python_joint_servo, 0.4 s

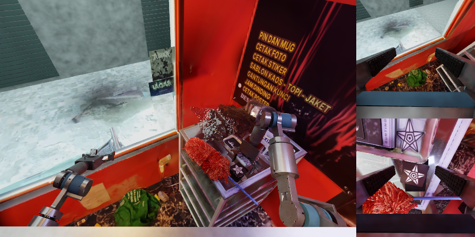R joints 134 -95 -74 -57 -15 99 37, 497 -322 241, 1 -1 -100, -75 -66 0, 92. L joints -81 -90 103 -101 17 45 -19, 579 402 255, 75 2 -66, 1 -100 -2, 92. Torso joints 331. Base. Camera 50 -2 1038, 71 1 -70, 0 -100 -1
right.servo_j([2.345, -1.651, -1.285, -1.003, -0.267, 1.731, 0.653])
right.gripper.move(0.092)
left.servo_j([-1.410, -1.567, 1.804, -1.765, 0.300, 0.793, -0.332])
left.gripper.move(0.092)
torso.move(0.331)
base.move(0.000, 0.000, 0.000)

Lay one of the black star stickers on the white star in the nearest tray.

right.servo_j([2.340, -1.651, -1.284, -0.985, -0.265, 1.711, 0.655])
right.gripper.move(0.087)
